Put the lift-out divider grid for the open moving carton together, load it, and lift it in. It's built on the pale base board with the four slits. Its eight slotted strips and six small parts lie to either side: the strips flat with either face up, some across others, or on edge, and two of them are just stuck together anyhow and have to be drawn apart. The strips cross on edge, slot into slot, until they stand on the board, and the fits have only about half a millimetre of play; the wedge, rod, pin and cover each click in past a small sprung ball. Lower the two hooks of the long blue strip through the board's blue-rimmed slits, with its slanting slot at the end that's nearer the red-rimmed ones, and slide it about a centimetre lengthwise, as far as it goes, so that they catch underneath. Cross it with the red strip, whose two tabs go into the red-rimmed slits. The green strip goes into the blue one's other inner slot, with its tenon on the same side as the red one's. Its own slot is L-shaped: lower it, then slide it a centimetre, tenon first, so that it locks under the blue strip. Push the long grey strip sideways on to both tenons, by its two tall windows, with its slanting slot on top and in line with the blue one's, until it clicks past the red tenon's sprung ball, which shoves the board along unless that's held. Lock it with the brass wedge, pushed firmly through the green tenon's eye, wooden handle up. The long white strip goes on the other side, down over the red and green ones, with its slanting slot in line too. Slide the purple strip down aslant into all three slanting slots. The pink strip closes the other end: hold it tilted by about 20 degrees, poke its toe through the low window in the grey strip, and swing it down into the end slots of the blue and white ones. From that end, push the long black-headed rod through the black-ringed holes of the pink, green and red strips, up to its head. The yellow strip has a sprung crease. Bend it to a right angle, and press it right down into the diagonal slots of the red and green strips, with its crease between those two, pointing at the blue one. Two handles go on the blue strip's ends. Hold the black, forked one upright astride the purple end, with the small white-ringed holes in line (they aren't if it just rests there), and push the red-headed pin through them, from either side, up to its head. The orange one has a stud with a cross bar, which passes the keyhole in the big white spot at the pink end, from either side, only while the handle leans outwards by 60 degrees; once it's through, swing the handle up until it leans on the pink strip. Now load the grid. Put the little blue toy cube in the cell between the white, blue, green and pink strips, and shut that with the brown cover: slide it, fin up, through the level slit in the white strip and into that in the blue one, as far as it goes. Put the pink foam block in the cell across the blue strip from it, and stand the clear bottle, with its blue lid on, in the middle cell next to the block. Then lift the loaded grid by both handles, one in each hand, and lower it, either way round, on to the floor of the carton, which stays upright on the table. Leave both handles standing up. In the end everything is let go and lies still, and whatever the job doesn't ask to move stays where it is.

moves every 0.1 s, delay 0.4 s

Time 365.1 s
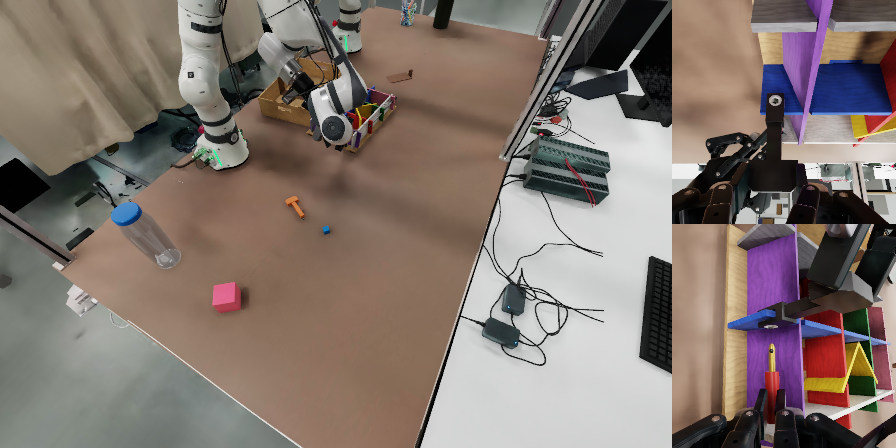C554 R505697504513565575538427557011e433557488 L489680514569557456554499584043e486601647

hold
hold
hold
hold
hold
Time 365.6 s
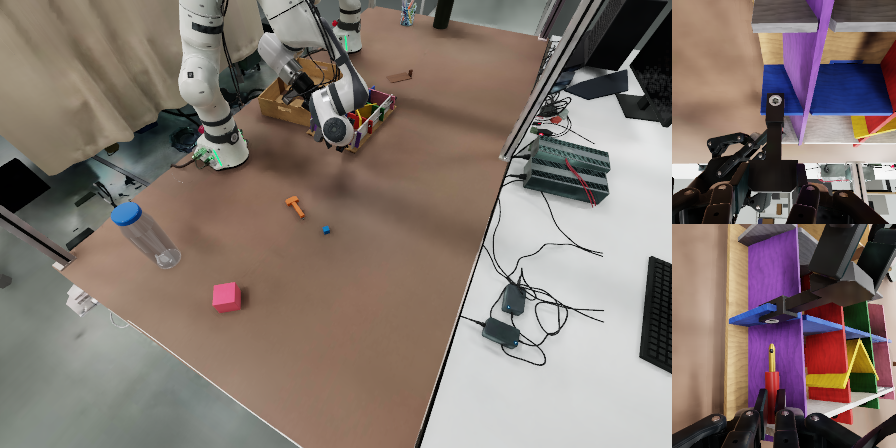C554 R506697503513565575538427556011e434558488 L489680514569557456554500584043e486601647

hold
hold
hold
R496499503
R492499505501499501490
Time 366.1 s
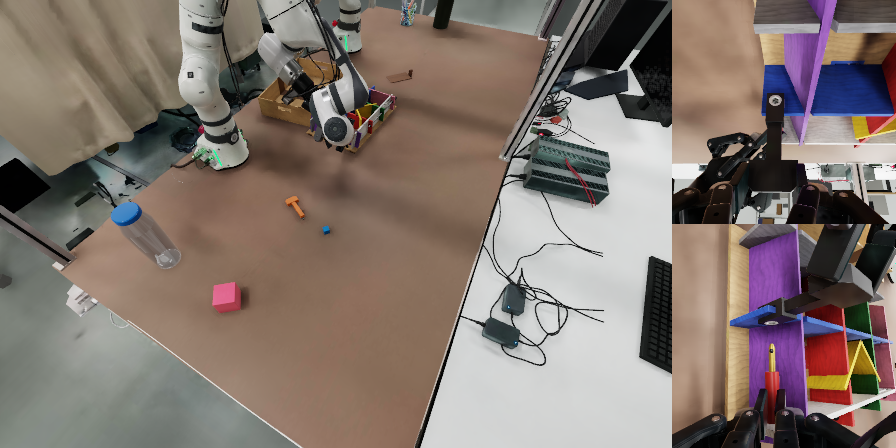C554 R505697503512565575538427557011e434558488 L488680513569557456554500584043e486601647

R489499507
R486499509
R487499507
R490498505
R493496503
R495496503
R495496503
R495496503
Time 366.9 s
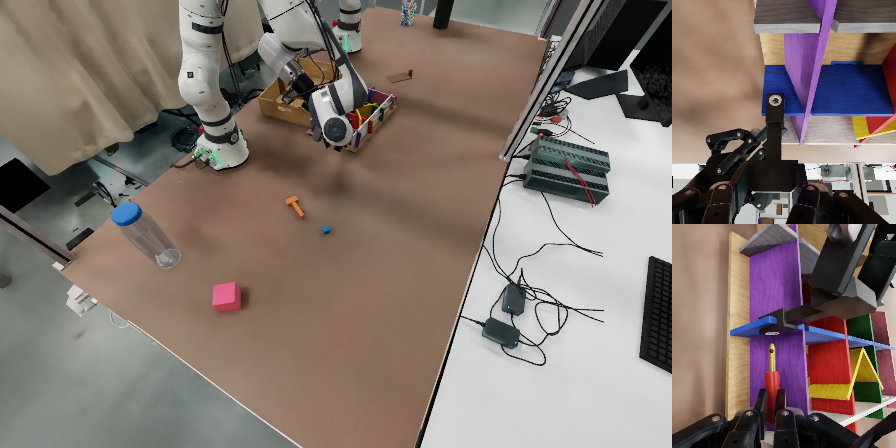C554 R503698505510564576539427557011e434558488 L488680513569557456554500584043e486601647

R495496502
R497497501
hold
hold
R501503499
R501503499
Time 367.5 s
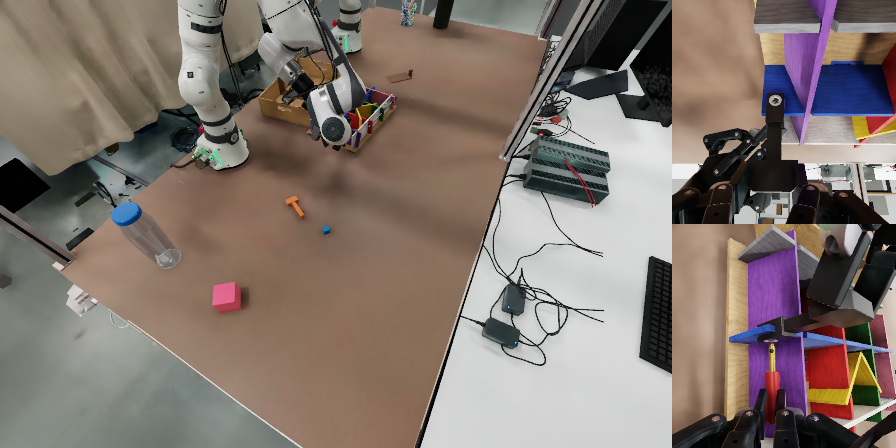C554 R502697505510564576539427556011e433557488 L488680513569557456554500584043e486601647

R501503499
R501502499
R501502499
R501502499
hold
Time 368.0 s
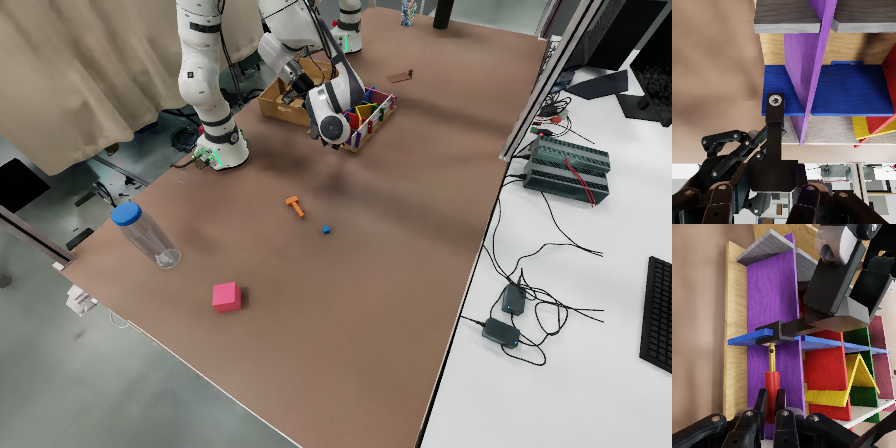C554 R501697506510564576539427556011e432556488 L489680513569557456554500584043e486601647

hold
hold
hold
R501502501
R500502501
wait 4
R500500501
R498499502
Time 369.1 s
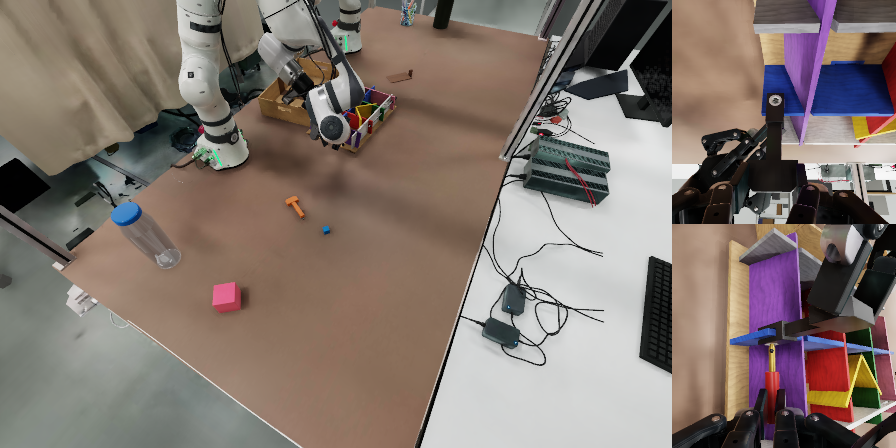C554 R501697506510564576539427557011e432557488 L488680513569557456554500584043e486601647

R498500502
R498500502
R498500502
R498500501
R498500501
R498499500
R498499501
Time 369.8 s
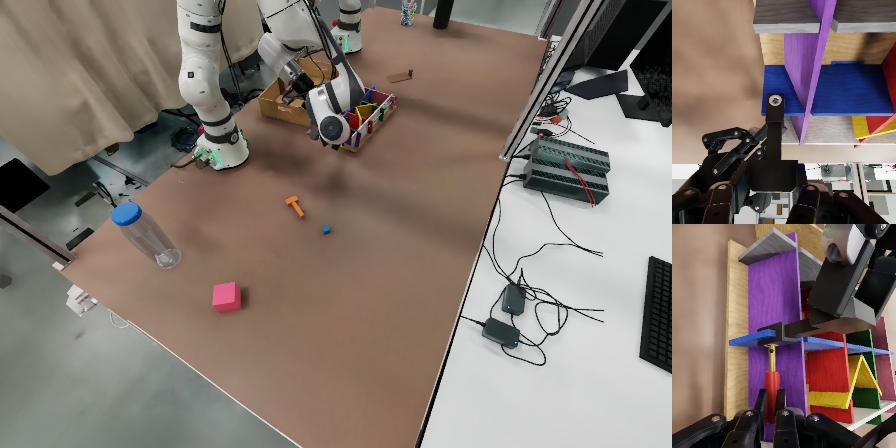C554 R501698506510564576539427556011e432557488 L489680513569557456554500584043e486601647

R497499501
R497498502
R496498502
R497497502
R497497501
R497497501
R497497501
R497497501
R498497500
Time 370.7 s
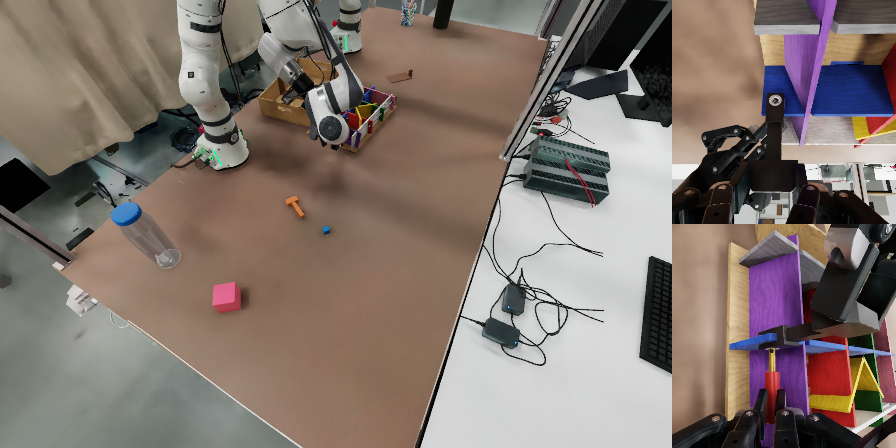C554 R500698507510564576539427556011e432557488 L488680514569558456554500584043e486601647

R498497500
R499497501
R499498501
R499498501
R499499501
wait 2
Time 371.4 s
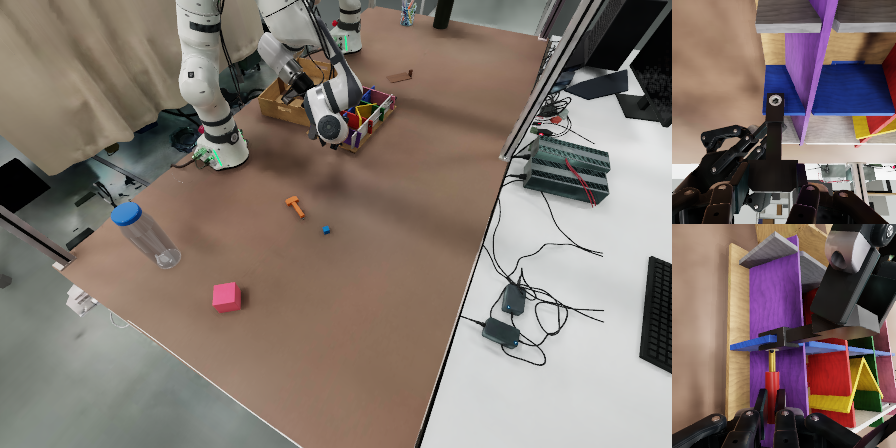C554 R500698506511565576539427557011e431556488 L488680513569558456554500584043e486601647

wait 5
R496499503
R493499505
R490499507
R490499507
R490499506
R490499506
R492499505
R495499503
R497499502
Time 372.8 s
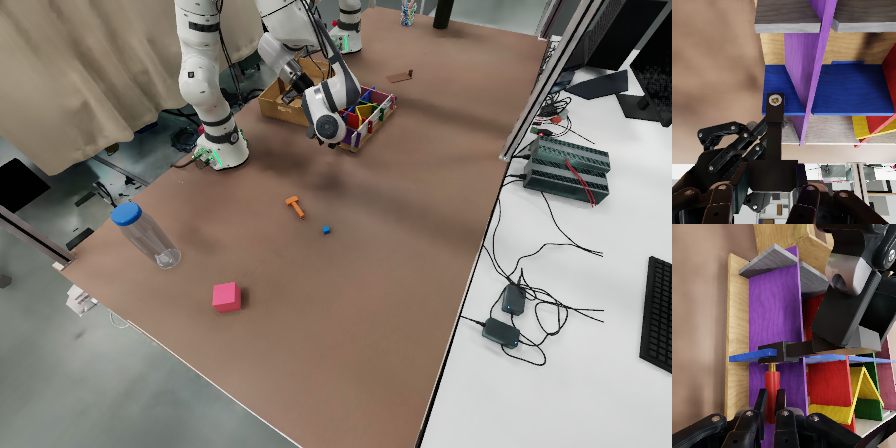C554 R497698509510564576539427556011e430555488 L488680513569558456554500584043e486601647

R497499502
R497499502
R497499502
R497499502
R497500502
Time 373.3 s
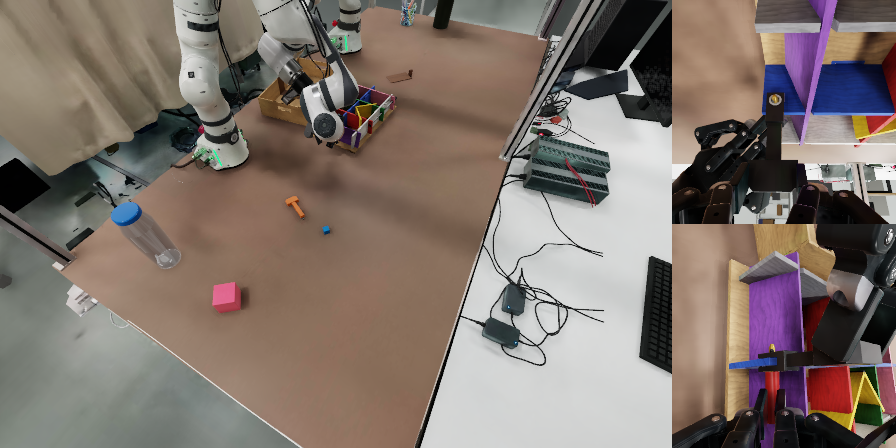C554 R496697509510564576538427557011e429555488 L488680513569558456554500584043e486601647

R497500502
R498500502
hold
hold
hold
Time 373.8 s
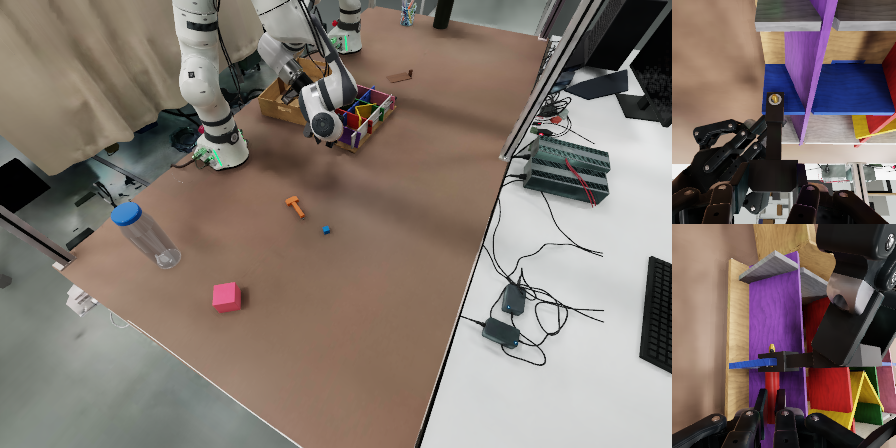C554 R495697509511565576539427557011e428554488 L488680513569558456554500584043e486601647

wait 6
R499500501500499500515
R499500501500499500515
R499500501500499500515
R504500497499500500507
R509500493 L497500500
R508501493 L497500500
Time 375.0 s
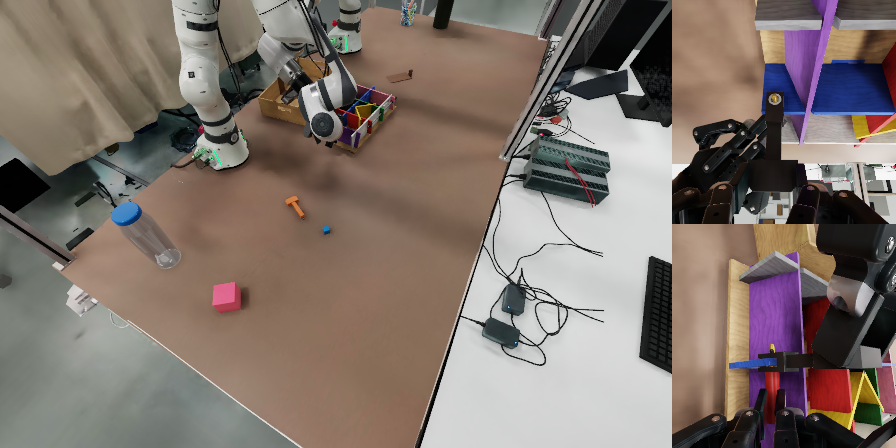C554 R494697510510564576538427556018e428554488 L489680513569557456554499584043e486601647

R508502493 L497500500
R507502494 L497500500
R505503495 L497500500
R503504496 L497500500
R501504497 L497500500
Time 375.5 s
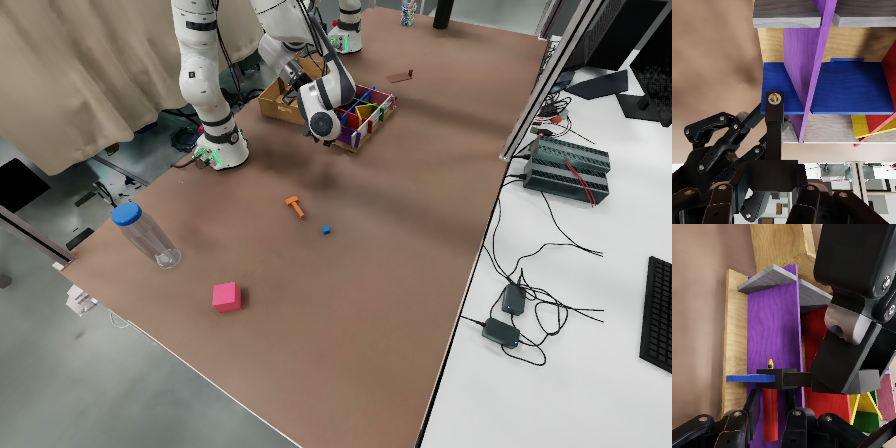C554 R494697511510564576538427556026e427554489 L489680513569557456554499584043e486601647

R498494484 L497500500
R495482472 L497500500
R496473463499499498514 L497500500
R497464462500497496514 L497500500
R496464468497491490512 L497500500
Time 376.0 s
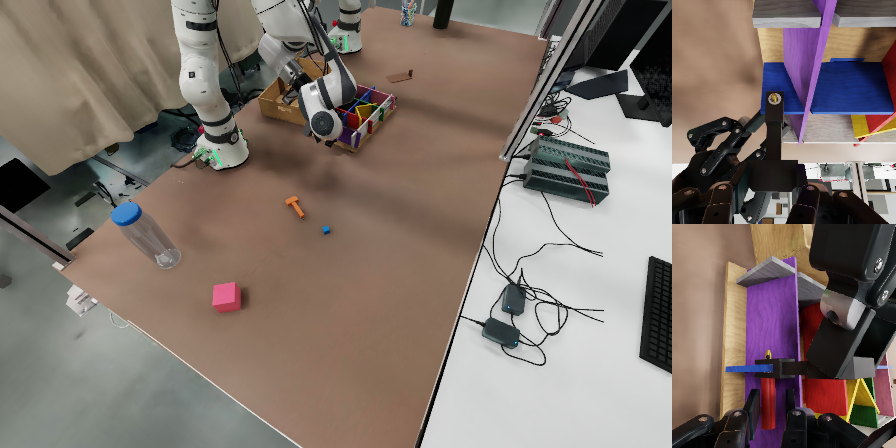C554 R495696510511564576538427557026e427553488 L489680513569557456554499584043e486601647

R496469474494486485500 L497500500
R494475478492481482500 L495500497505500497490
R492480478491478480500 L493500494510500494490
R490484474490477480500 L494500494509500494490
R489485471490476479500 L495500493506500496490
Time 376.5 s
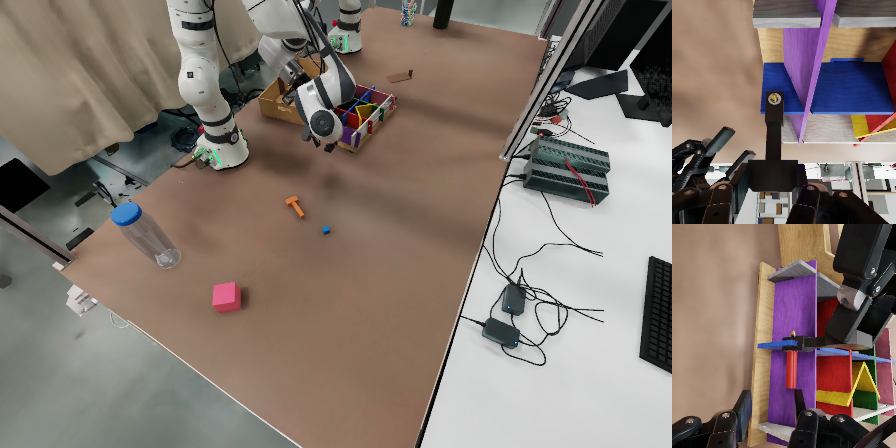C554 R494690495509568572531429563040e422551484 L489680513569557456554499584043e486602647

R488486468490476480500 L497500493503500498535
R486486467490475480500 L498500494502500500535
R485487466490475481500 L499500494501500501535
R483488465490474481500 L499498493500500501527
R482489465490474482500 L499483492499500501518
